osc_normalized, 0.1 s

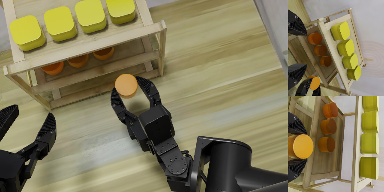R 359 -11 180, 90 11 -42, 12 -99 0, 51. L 340 182 316, 67 -47 -58, -57 -82 0, 60. Camera 160 28 979, 20 -8 -98, -37 -93 0

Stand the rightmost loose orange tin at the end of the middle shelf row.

[0.005, 0.009, 0.018, 0.006, -0.003, -0.001, 0.85, 0.000, 0.000, 0.000, 0.000, 0.000, 0.000, -0.13]
